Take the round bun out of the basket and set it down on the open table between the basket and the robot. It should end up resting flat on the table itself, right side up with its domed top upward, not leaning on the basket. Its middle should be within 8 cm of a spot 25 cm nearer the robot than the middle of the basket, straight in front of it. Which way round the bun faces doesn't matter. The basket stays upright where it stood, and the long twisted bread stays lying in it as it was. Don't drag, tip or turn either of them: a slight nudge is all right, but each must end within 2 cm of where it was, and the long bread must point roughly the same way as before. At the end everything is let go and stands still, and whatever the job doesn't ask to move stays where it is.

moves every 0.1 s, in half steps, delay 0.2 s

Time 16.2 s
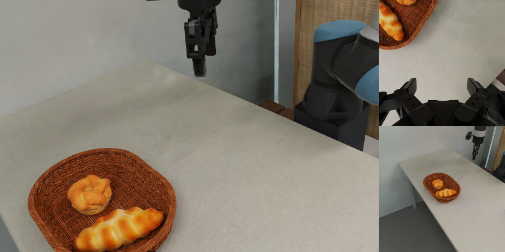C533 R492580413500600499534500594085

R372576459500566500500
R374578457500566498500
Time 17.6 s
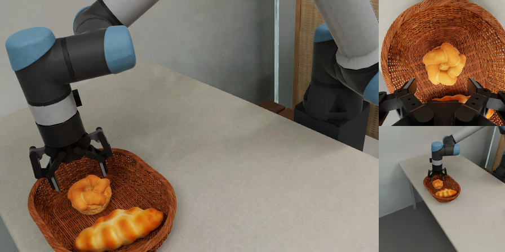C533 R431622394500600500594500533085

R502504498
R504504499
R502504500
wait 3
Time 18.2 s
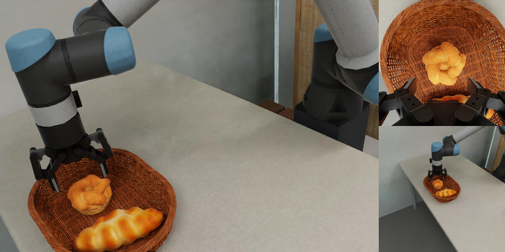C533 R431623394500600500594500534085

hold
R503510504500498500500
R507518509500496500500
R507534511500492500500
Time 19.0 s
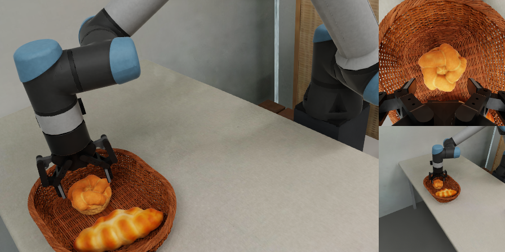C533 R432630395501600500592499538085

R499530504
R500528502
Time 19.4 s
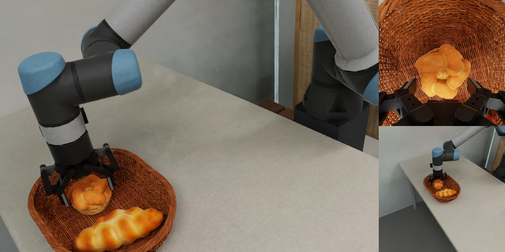C533 R432635395501600500592499538085

R502502502500500500476
R500498502500500500477
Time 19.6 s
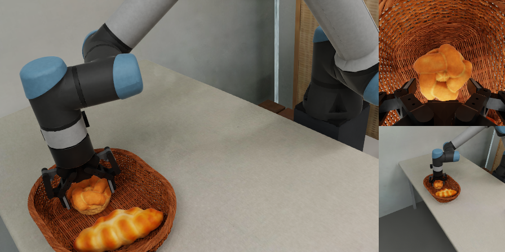C533 R432636395501600500592499538084

R500498502500500500486
R500498502500500500486
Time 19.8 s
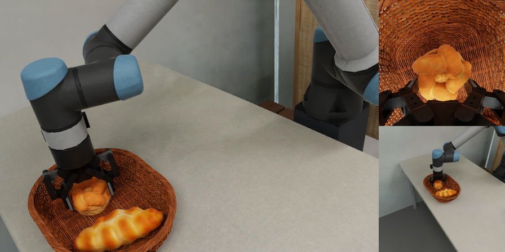C533 R432636395501600500592499538076

R500498502500500500486
hold
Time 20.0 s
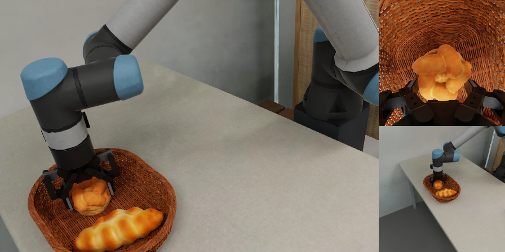C533 R432636395501600500592499538076

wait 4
R500480502
R502462502
R513428506
R523406511
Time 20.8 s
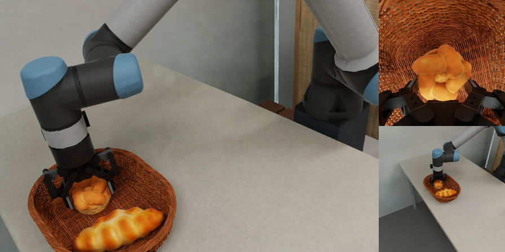C533 R432634395501600500592499538076

R526414514
R526442514
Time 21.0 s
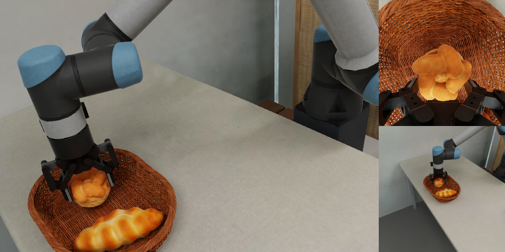C533 R434626396501600500592499538076

R515476508
R508488503
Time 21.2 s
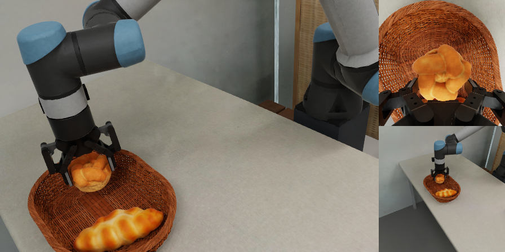C533 R437620397501600500592499538076

hold
hold
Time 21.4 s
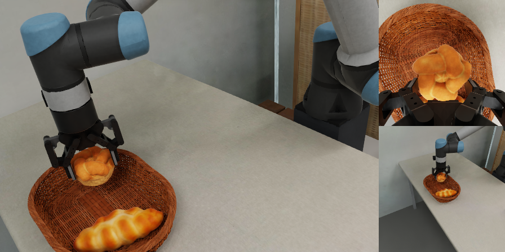C533 R438618398501600500592499538076

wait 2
R515494508
R530486514
R570476533
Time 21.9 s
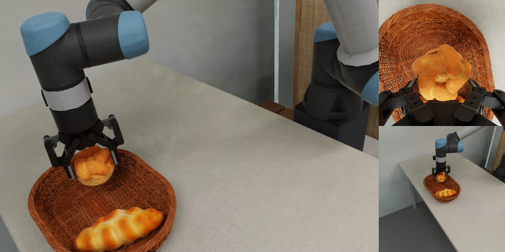C533 R438618398501600500592499538076

R599472547
R625476561
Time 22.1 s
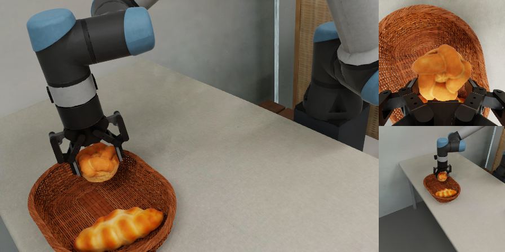C533 R443616400501600500592499538076

R631482564
R637496566
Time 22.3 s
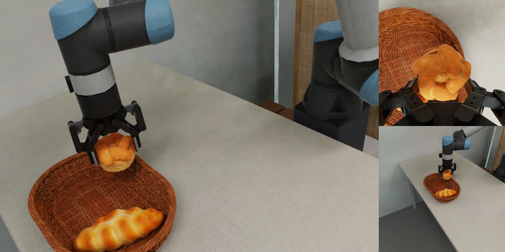C533 R455614406501600500592499538076

R637506566
R625540561
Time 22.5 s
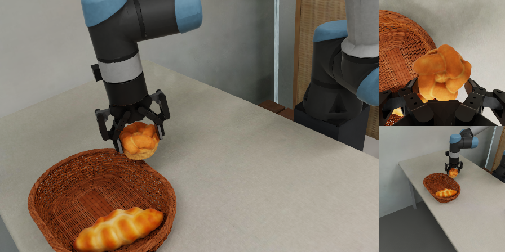C533 R467613412501600500592499538076

R614566555
R572594536
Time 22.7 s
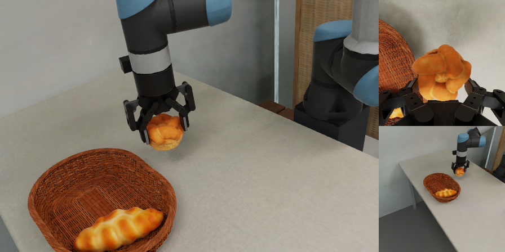C533 R477615416501600500592499538076

R540604519
R509582505
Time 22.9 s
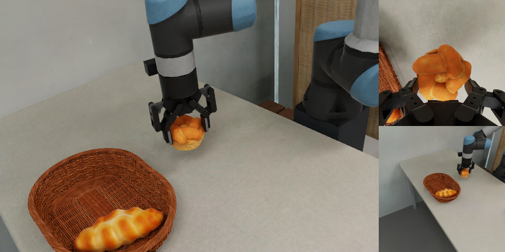C533 R489624422501600500592499538076

R506556503
R500530502
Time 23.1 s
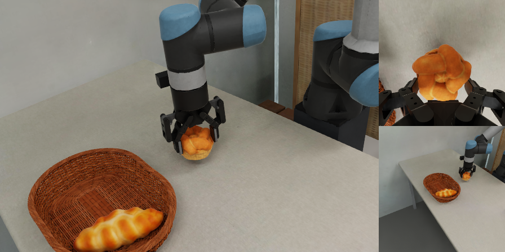C533 R490633422500600500592500538076

R502528502
R502516502
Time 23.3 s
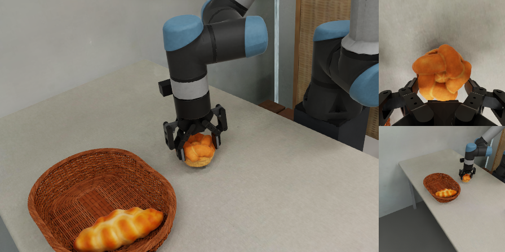C533 R490635422500600500592500538076

R502510500
R500504500
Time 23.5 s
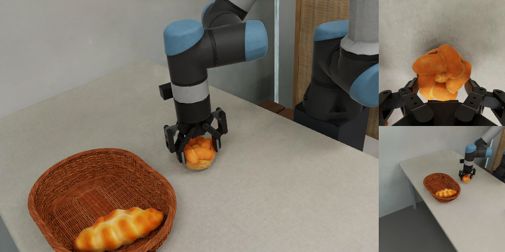C533 R490637422500600500592500538076

hold
hold
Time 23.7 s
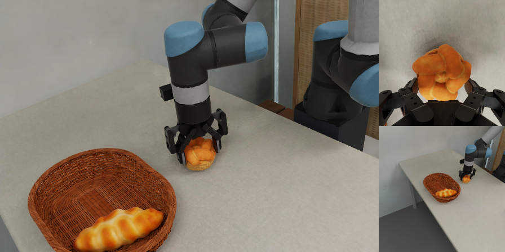C533 R490637422500600500592500538076

hold
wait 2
R500500500500500500514
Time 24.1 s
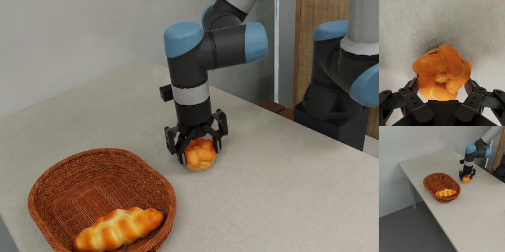C533 R490637422501600500592499538076

R500500500500500500509
R500488498500500500509
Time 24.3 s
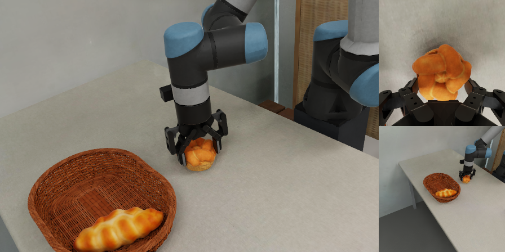C533 R490637422501600500592499538076

R501476496
R503448492
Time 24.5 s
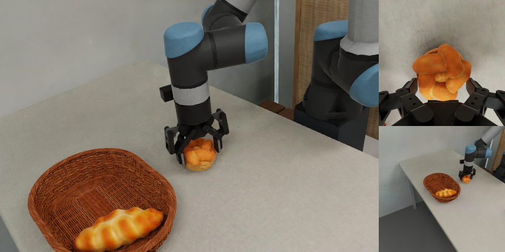C533 R490637422501600500592499538085

R504428488
R504412486
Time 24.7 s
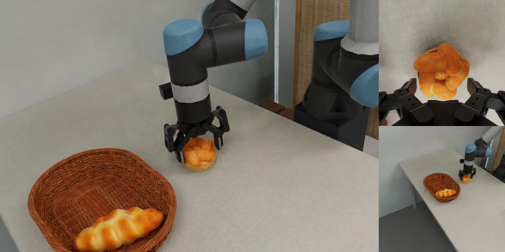C533 R490634422501600500592499538085

R502412488
R501430492
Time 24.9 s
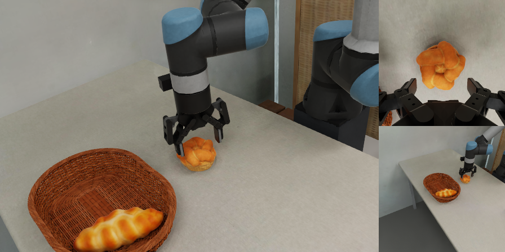C533 R491626421501600500592499538085

R501450494
R501476496
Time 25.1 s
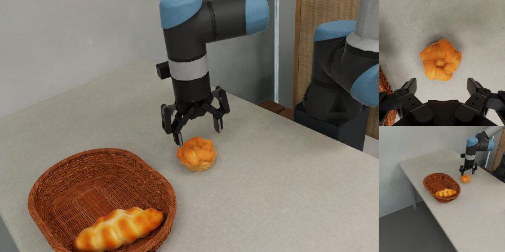C533 R491621420501600500592499538085

R500486498
R500494498
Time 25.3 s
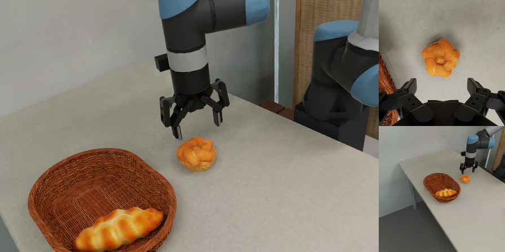C533 R491617420501600500592499538085

R500496498
R500496498
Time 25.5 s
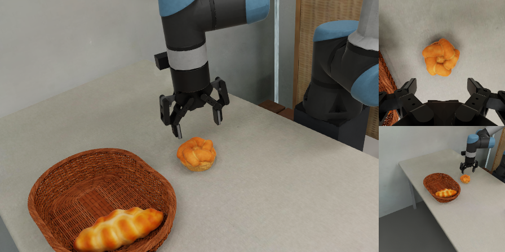C533 R491616420501600500592499538085

R498496500
hold
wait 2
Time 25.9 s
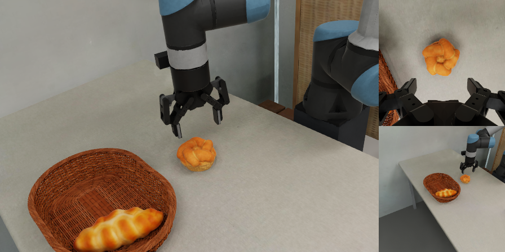C533 R491616420501600500592499538085

hold
hold
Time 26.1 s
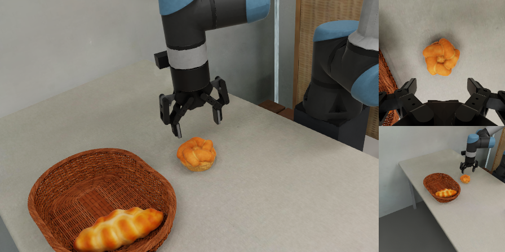C533 R491616420501600500592499538085

hold
hold
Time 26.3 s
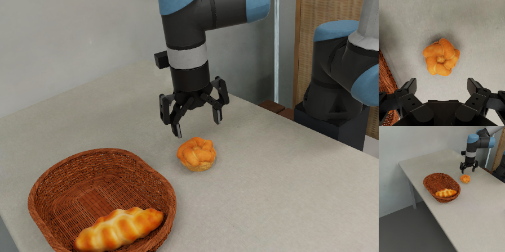C533 R491616420501600500592499538085

hold
hold
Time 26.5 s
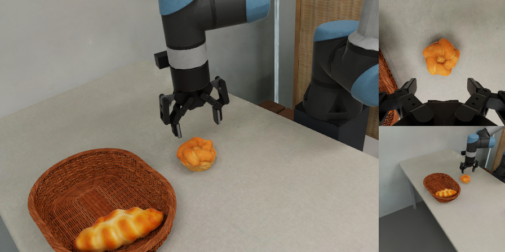C533 R491616420501600500592499538085

hold
hold
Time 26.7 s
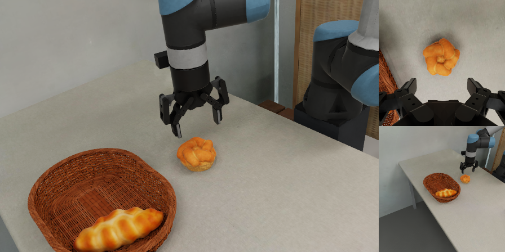C533 R491616420501600500592499538085

hold
hold
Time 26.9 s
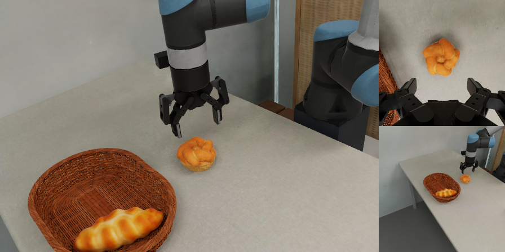C533 R491616420501600500592499538085

hold
hold
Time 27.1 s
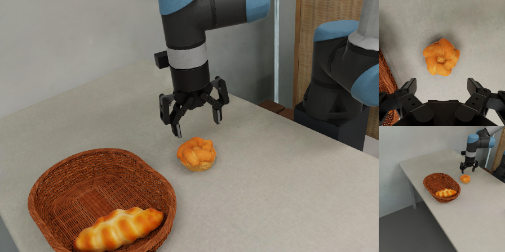C533 R491616420501600500592499538085

done
